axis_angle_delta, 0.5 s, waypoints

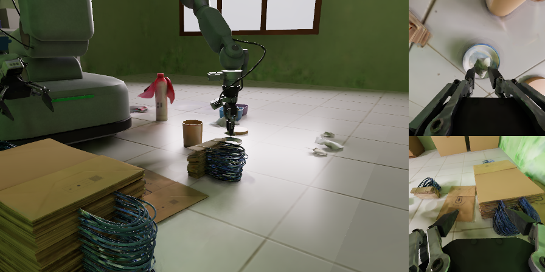R 294 -201 227, 79 14 -59, 15 -99 -3, 101. L 385 470 62, 1 -1 -100, -85 52 -1, 27. Camera 1167 -427 413, -69 66 -29, 69 72 0

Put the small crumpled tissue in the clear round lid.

left position: 0.0 0.1 -1.9; rotation: 0.14 0.13 0.98 1.4; gripper: 1.0
